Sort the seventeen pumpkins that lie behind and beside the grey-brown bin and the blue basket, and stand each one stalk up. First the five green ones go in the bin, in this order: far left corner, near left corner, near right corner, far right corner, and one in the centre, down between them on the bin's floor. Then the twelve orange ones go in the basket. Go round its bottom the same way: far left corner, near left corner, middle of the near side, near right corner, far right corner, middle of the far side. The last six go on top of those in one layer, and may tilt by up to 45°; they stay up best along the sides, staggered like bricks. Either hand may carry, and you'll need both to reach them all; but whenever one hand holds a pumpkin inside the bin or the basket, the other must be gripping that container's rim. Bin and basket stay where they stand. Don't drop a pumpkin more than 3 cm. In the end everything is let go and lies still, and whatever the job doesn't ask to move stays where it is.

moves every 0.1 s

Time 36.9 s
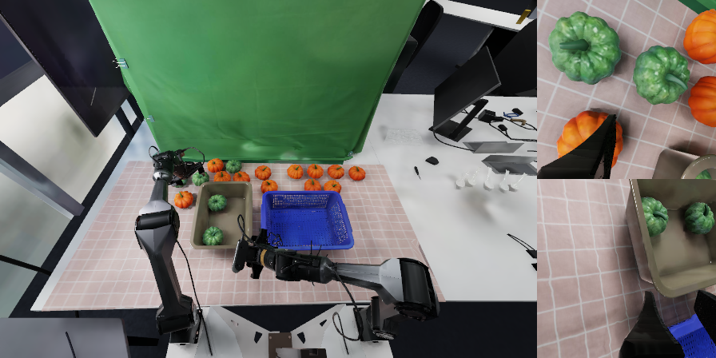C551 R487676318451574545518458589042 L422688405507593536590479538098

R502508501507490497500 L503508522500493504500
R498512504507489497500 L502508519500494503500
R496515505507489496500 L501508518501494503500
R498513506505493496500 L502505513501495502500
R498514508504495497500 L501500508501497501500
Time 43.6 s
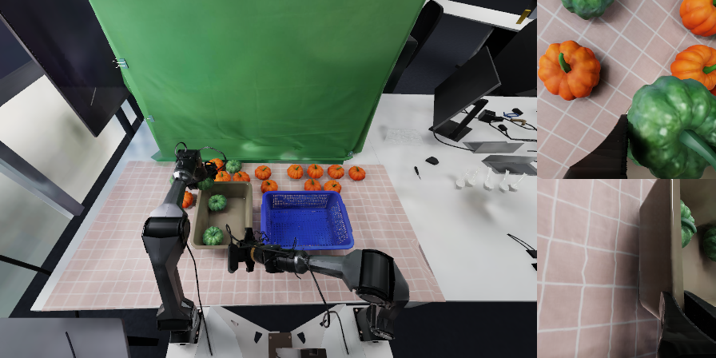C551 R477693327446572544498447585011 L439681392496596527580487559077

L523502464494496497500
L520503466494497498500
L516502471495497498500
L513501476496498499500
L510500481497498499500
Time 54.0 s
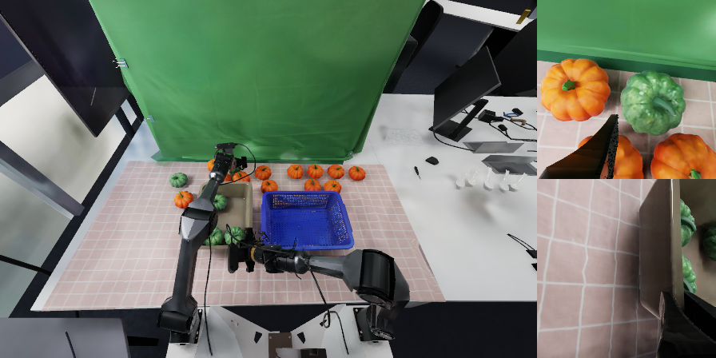C551 R477693327446572544498447585012 L464693430498579562599495510094

L492508521506503505500
L492515524507503507500
L492522522506502507500
L493526518505501507500
L494523514504500505500
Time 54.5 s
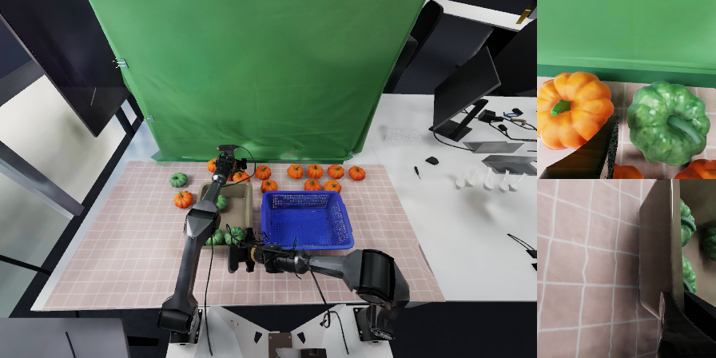C551 R477693327446572544498447585012 L462701436495576565600501507094

L494519512504500503500
L495513510504500502500
L496509509504500501500
L496505507503500501495
L496504506502500501495
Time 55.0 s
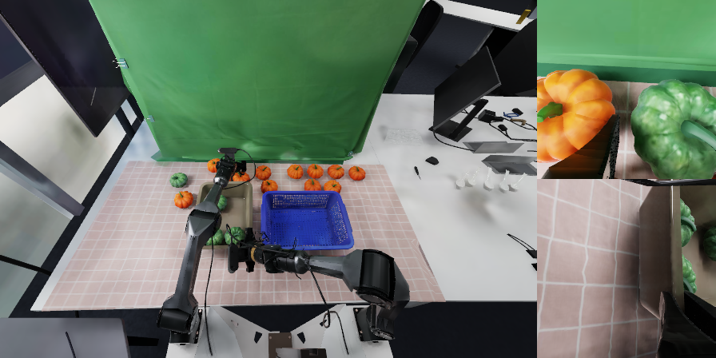C551 R477693327446572544498447585012 L462705438494575566600502507091

L496503505502500501490
L496502504502500501490
L496502504502500501490
L496502504501500501490
L496502504501500501490
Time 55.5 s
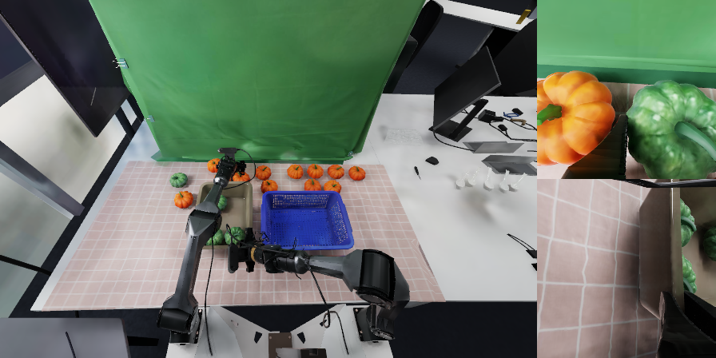C551 R477693327446572544498447585012 L462705438494575566600502507077

L496502503501500501490
L496502503501500501490
L496502503501500501495
L496502503501500501495
L496496502501501501495
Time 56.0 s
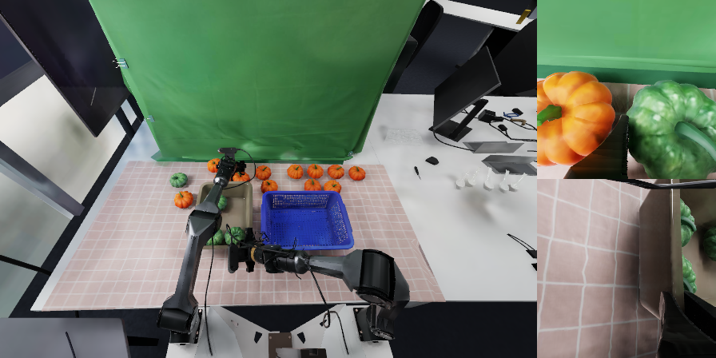C551 R477693327446572544498447585012 L461705438493575566600502507076

L496490501502502501505
L499478495501505501500
L501467491501507501500
L503455482501512501500
L505450473501515501500
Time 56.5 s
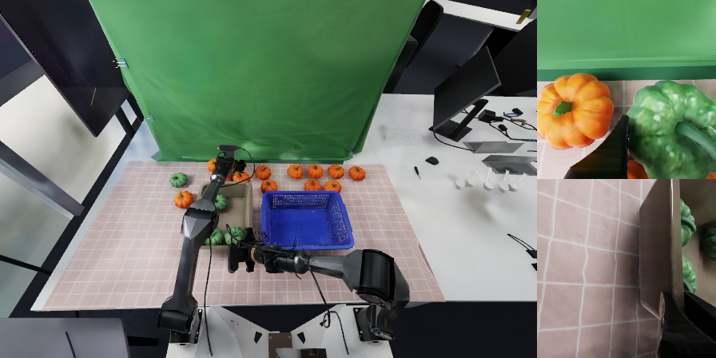C551 R477693327446572544498447585012 L463697432499577564600504498076

L506456468501516502500
L507463467501516502500
L507471469501515502500
L506477467501515502500
L506479466501515502500
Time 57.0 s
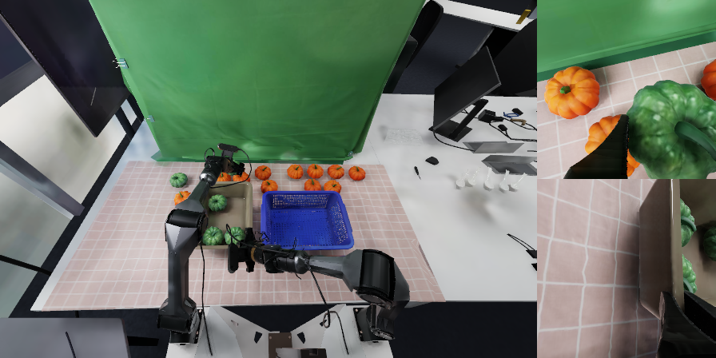C551 R477693327446572544498447585012 L466686418510579561597505477076

L505480467502515502500
L506482465502515501500
L505485464502515501500
L505487464502514502500
L505493464502514502500
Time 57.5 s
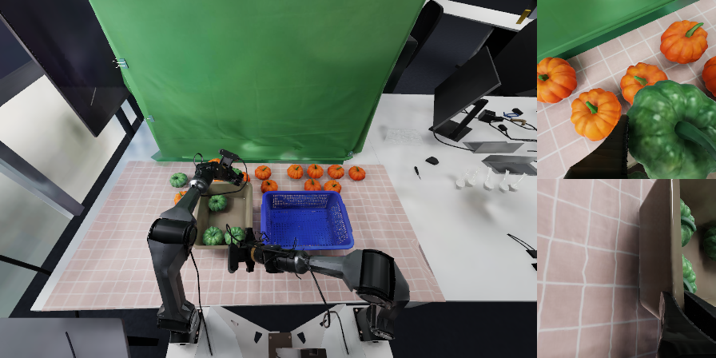C551 R477693327446572544498447585012 L469680399522581555589506454076

L505498463502515502500
L505502467502514502500
L504508474502513502500
L503512480502511502500
L501513485502510502500
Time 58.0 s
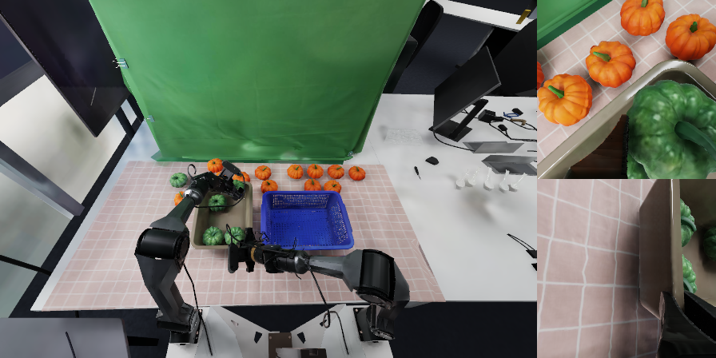C551 R477693327446572544498447585012 L472683386530582549579507439076

L500512489502508501500
L499506494502505501500
L499505498502503500500
L498505500502502500500
L498506500502502500500
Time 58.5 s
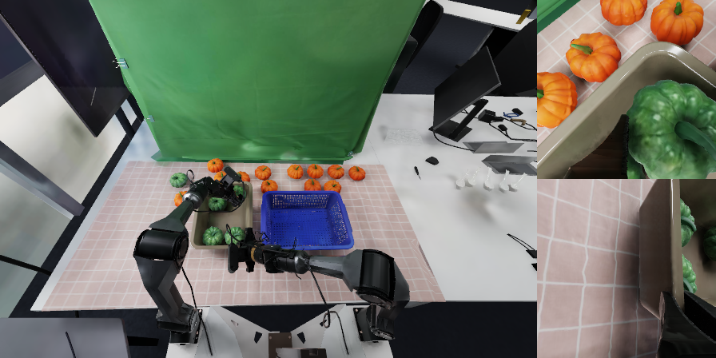C551 R477693327446572544498447585012 L473688381534582545572508431076

L497507501502502501500
L497508501502502501500
L497508501
L497509501501501501500
L497507502
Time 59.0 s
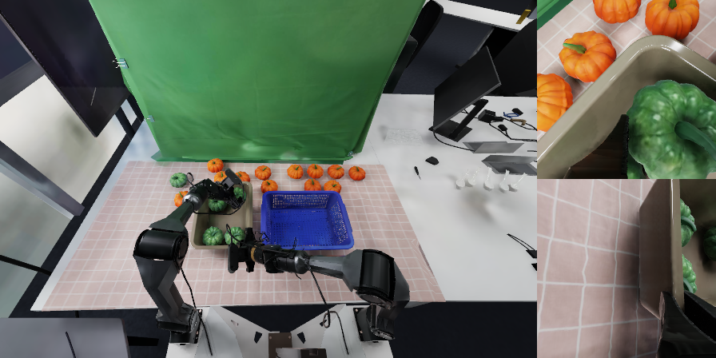C551 R477693327446572544498447585012 L473690380535582545569509428076

L497505502
L497505503
L497505503
L497505503
L497505503
L497505503
L497505503
L497505503
L497504502
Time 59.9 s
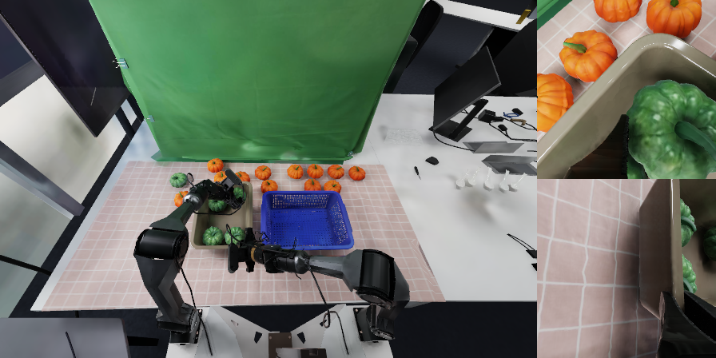C551 R477693327446572544498447585012 L473691380535582545569510428076

L498502501
hold
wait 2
L500502499501502500500
L501503499501504500500
L501509498501507500500
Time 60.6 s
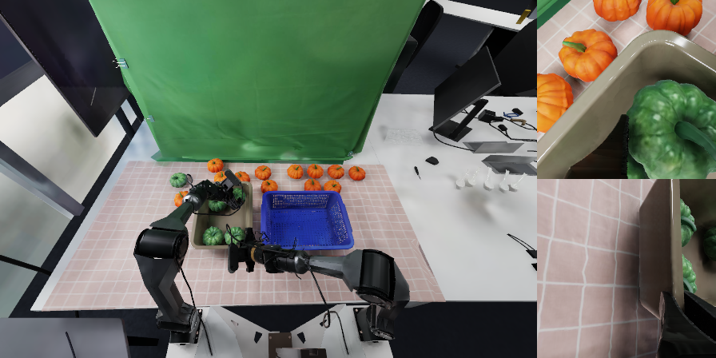C551 R477693327446572544498447585012 L472692380536582545568510428076

L501514498502510500500
L500521498501508500500
L500525500500506500500
L500524501
L499521502
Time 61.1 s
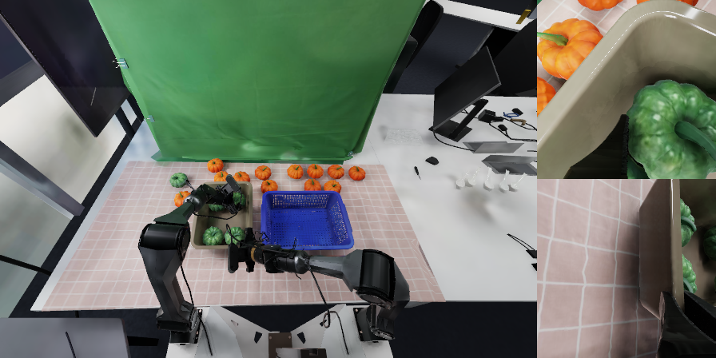C551 R477693327446572544498447585012 L472701380540581542561511422076

L499515501
L499510501
L500505500501500499514
L501502500500500499510
hold
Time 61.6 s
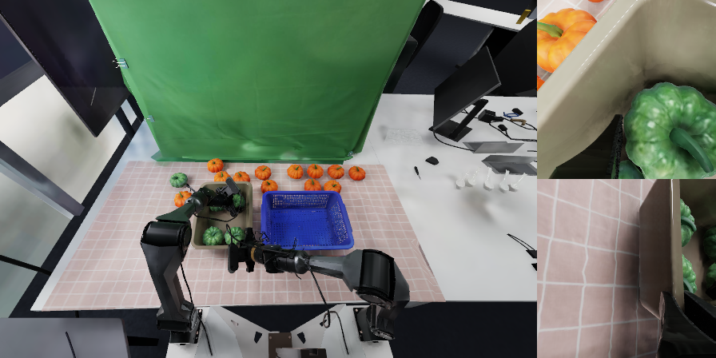C551 R477693327446572544498447585012 L472704380540581543561512422086

hold
hold
hold
L501493499
L502485498500499499500
L497470498500497499500
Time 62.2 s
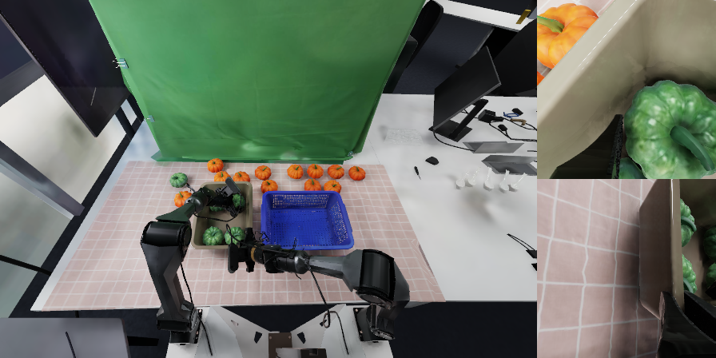C551 R477693327446572544498447585012 L471703380539581543563510423086

L494455498501495498500
L481449503500492498507
L468450507499490499507
L461462510498489499508
L460472511497490500505
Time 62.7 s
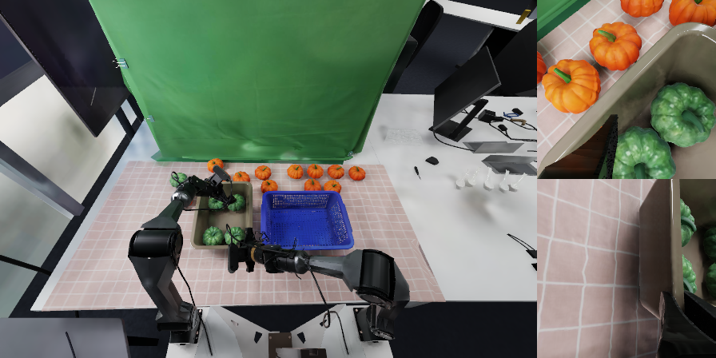C551 R477693327446572544498447585012 L461687384535581547573508432096

L462478512497491500500
L462483514497491500500
L461489515496491500500
L461494515496491500500
L461495516496491500500
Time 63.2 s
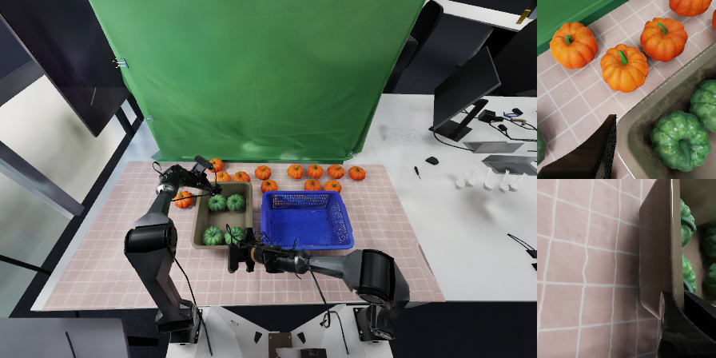C551 R477693327446572544498447585012 L445681391529583548582505443097

L461496516496491500500
L461497517496491500500
L461499516496491500500
L460501516496491500500
L461502516496491500500
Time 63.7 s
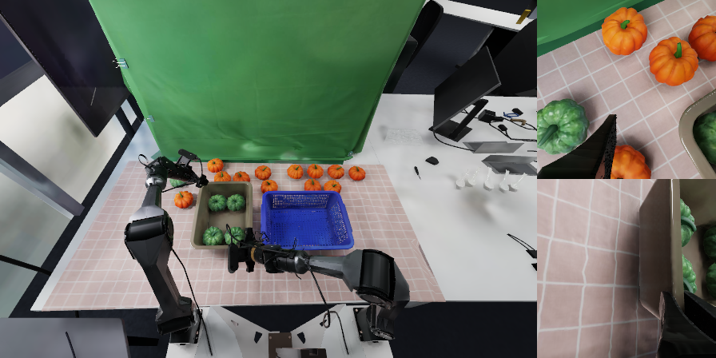C551 R477693327446572544498447585012 L428681399523585548589502455097

L461504516496490501500
L461505515497490501500
L461506515497490501500
L463509514497491501500
L467510511497491501500
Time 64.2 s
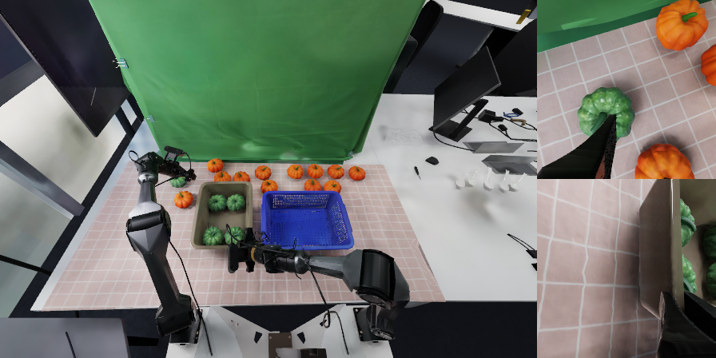C551 R477693327446572544498447585012 L413684406516586548595501467097

L473510508498493501500
L478508507498494501500
L484505505499496501500
L487504504499496501500
L490504503499497501500
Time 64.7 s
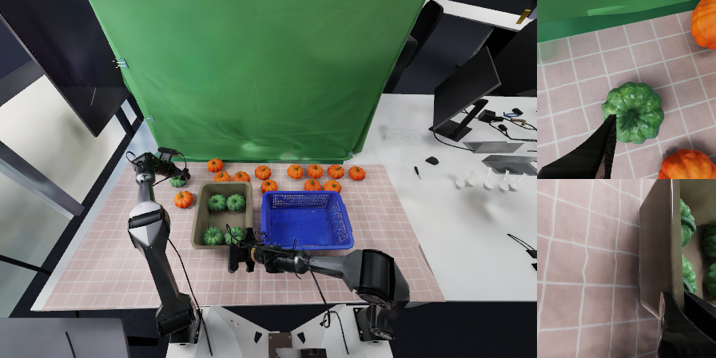C551 R477693327446572544498447585012 L404689410511587547597500476097

L492503502
L492503502499498501500
L492503502
L492503502499498501500
L493503501
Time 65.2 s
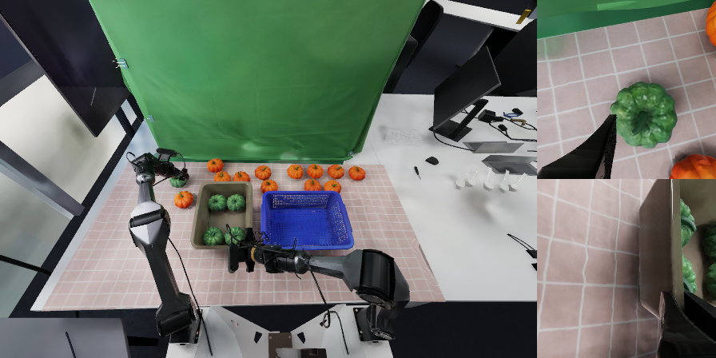C551 R477693327446572544498447585012 L401692411510588547598500479097

L495501500
L497498499
L498497499
L499496499
L499496499
L499497499
L499497499
L498497499
L499497499
L499497499
L499497499
L499497499
L499497499
L494501502500499501500
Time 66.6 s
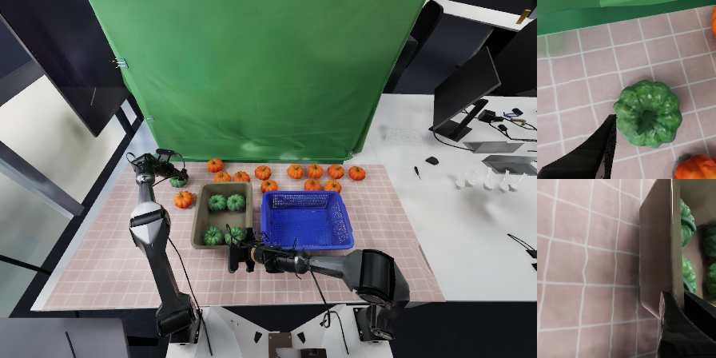C551 R477693327446572544498447585012 L400693411509588546598500480097

L489505506
L489517507499498500500
L492529506
L497531504
L499527505
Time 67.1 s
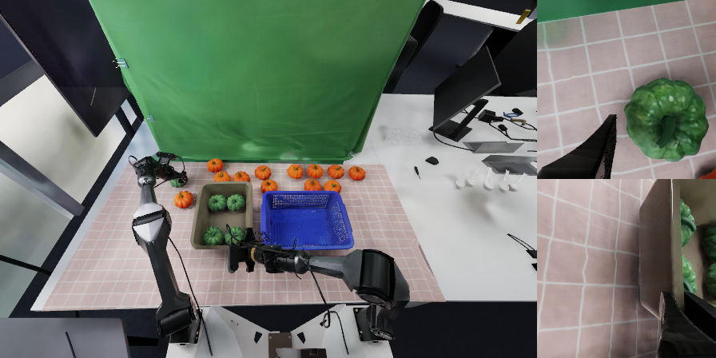C551 R477693327446572544498447585012 L398700413509589545598500481097

L499520506
L500515505
L501509504501501501495
L501505503501501500495
L502502503501501500490
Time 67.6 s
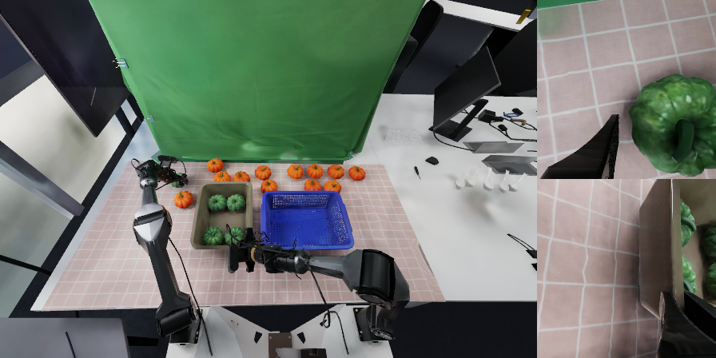C551 R477693327446572544498447585012 L397706413508589544598500482091

L501501503501501500490
L502499503502500500490
L502499503502500500490
L502499503501501500490
L502499503501501500490
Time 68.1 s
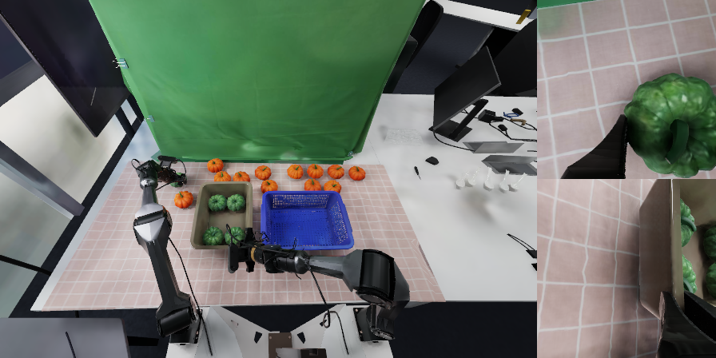C551 R477693327446572544498447585012 L396706413508589545598500483078

L502498502501501500490
L502499501501501500490
L502499501501501500495
L502499501501501500495
L502492501501500500495
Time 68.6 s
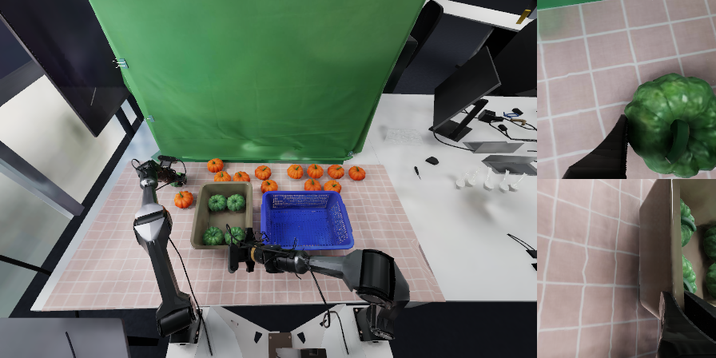C551 R477693327446572544498447585012 L396706414508589545598500482077

L502485500502500501505
L503472495503499501500
L505459491503499501500
L516451485503498502500
L527449479502497501500
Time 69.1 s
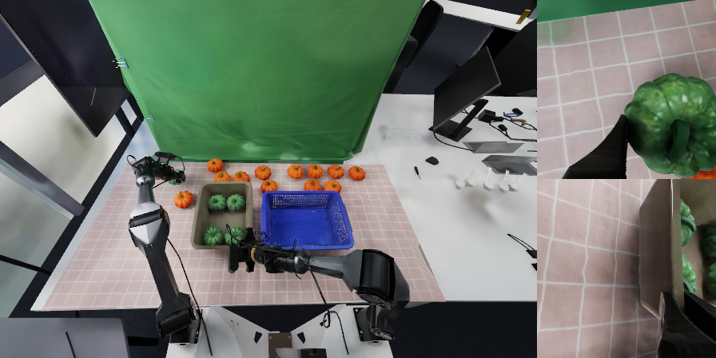C551 R477693327446572544498447585012 L399695409507589545599501484077

L534460477
L537469479
L536477480501499501500
L523484488
L523486487501499500500
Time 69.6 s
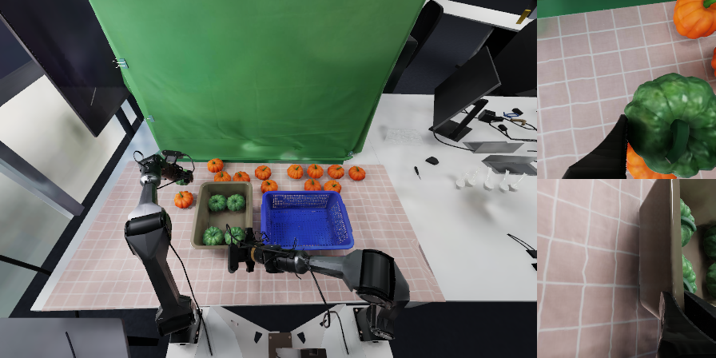C551 R477693327446572544498447585012 L413685400506589544599501485077

L526486484
L532484480501499500500
L524486487
L525488486
L528490483502498501500
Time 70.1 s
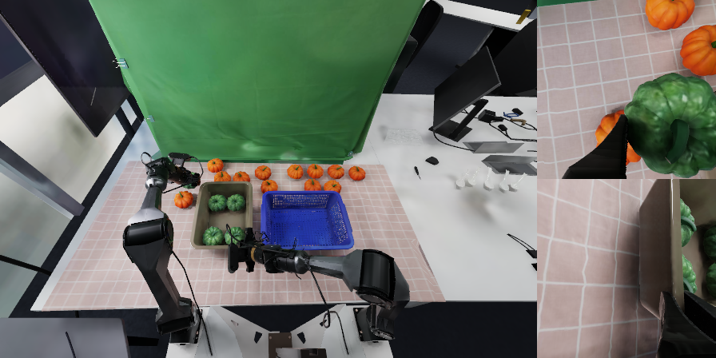C551 R477693327446572544498447585012 L423681393506590543599500486077

L534490478
L525491486
L524494485502499500500
L526498482
L532500477
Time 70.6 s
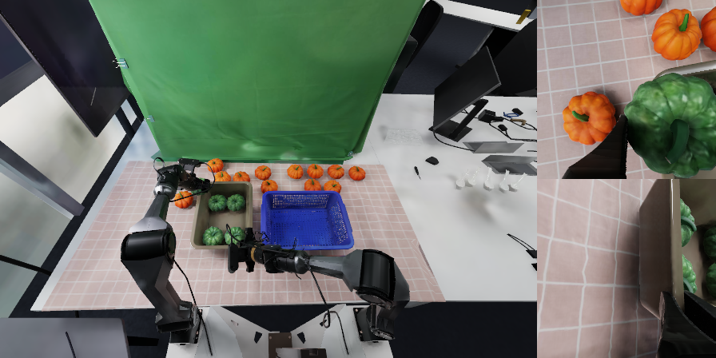C551 R477693327446572544498447585012 L436680384506590543599500487077

L524498485
L523500485502500500500
L526504482
L531507477501499499500
L523504484
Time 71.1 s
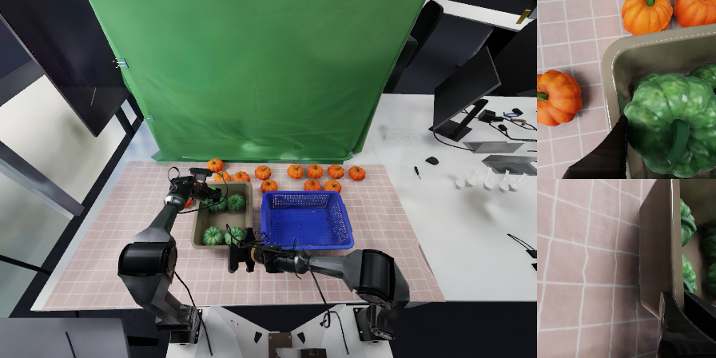C551 R477693327446572544498447585012 L447683375507591541599498487077

L520506486
L519508486
L520510485
L518508487
L514505491503500499500
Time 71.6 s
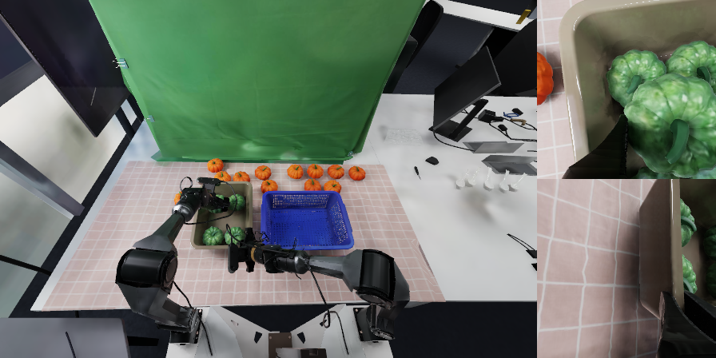C551 R477693327446572544498447585012 L455688368507591541599498488077

L510504494
L508503496
L507503497
L507503497
L506502497
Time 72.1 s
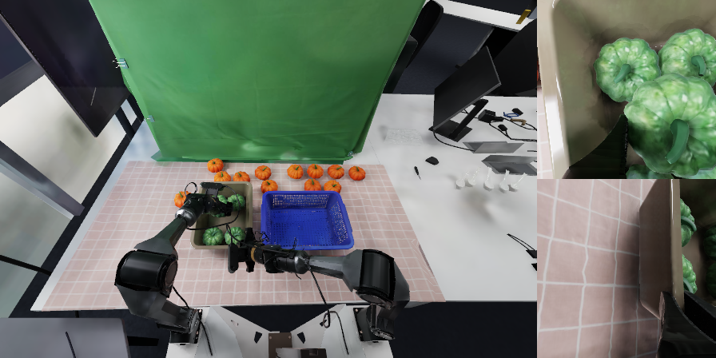C551 R477693327446572544498447585012 L457691365507591541599497488077

L506502498
L506502498
L504501499
L503499500
L502497502
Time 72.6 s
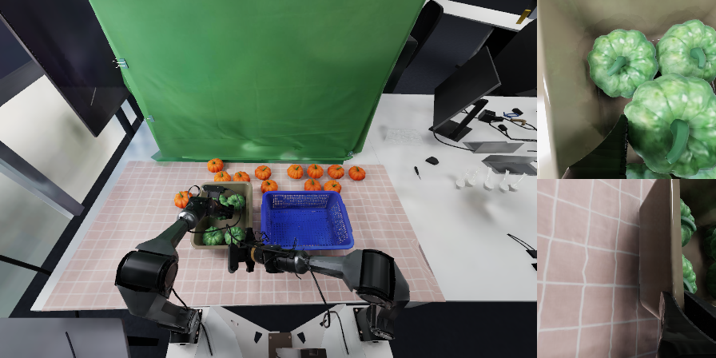C551 R477693327446572544498447585012 L458693364507591541599498489077

L502496502
L502496502
L502496502
L502496502
L501496502
L501496502
L501497502
L501497501
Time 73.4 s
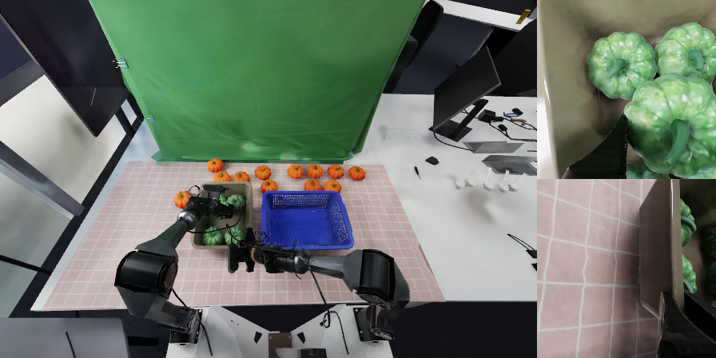C551 R477693327446572544498447585012 L459693364507590543599498488077

L501498501
L501498501
L501498501
L501498501
L501498501
L501498501
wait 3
L503504496499500500500
L507508492
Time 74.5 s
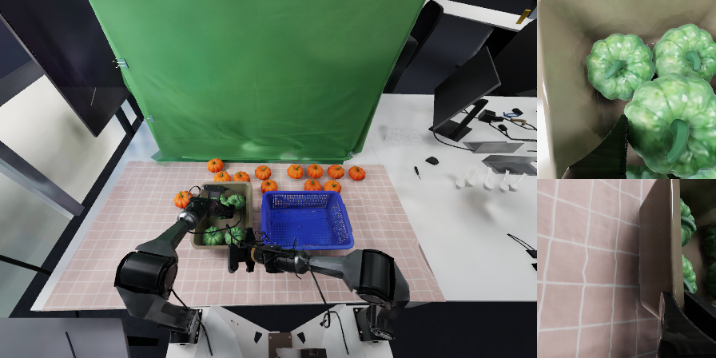C551 R477693327446572544498447585012 L460693364507590543599498488077

L506518492
L504526495500499500500
L502527499
L501528500
L500523500
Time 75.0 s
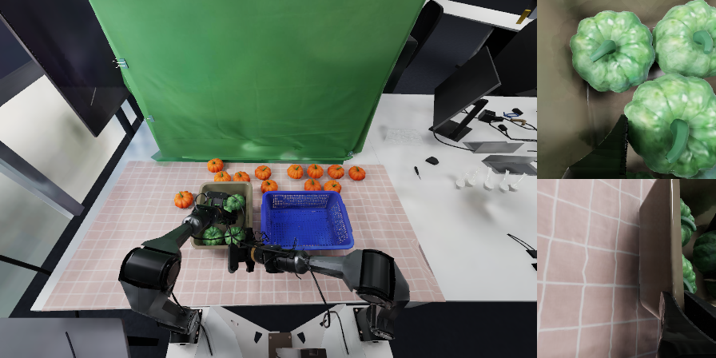C551 R477693327446572544498447585012 L461701362507589544599498489077

L500519500
L500513500498500500514
L500509499498500500511
L500507499498500500505
L500507499
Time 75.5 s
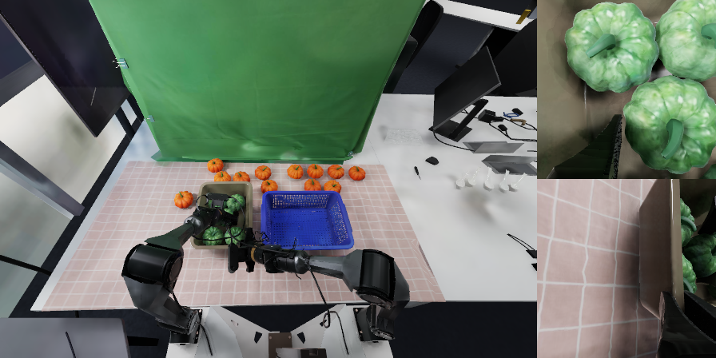C551 R477693327446572544498447585012 L461703362507589544599498489088

L500507498
L500507498
L499499498
L499491498
R500500500500500500531 L498478504499498501500
R500500500500500500531 L497466511501497501500
R499499500500500500519 L496469511501497500500
L493474518501497501507
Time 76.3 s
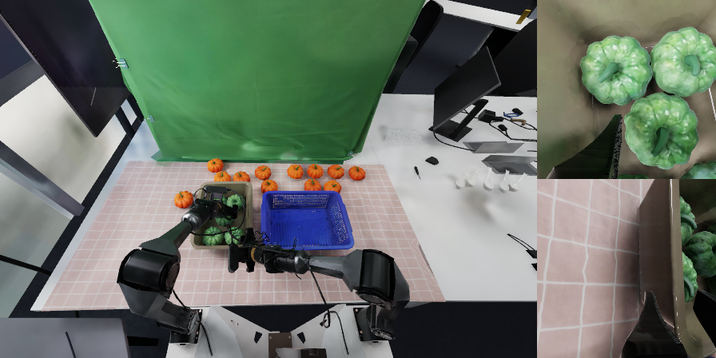C551 R478694327447573544499448585041 L461693366506588546600498490090

L490478526500496501507
R498499500 L488479533501495501500
R498498500 L490490523499496501500
R500495497 L489496524499496502500
R503491495 L487497529499496502500
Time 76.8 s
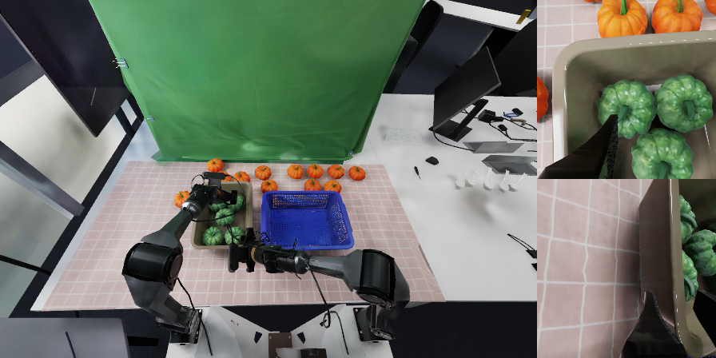C551 R478693327447573544500448586041 L459685378503586551600499495094

R505489493 L484494536500495502500
R505491494 L487497527499496501500
R509487491500499500500 L487498527499496501500
R513482487499501500500 L486499531499495501500
R516478484498501500500 L484498538500495501500
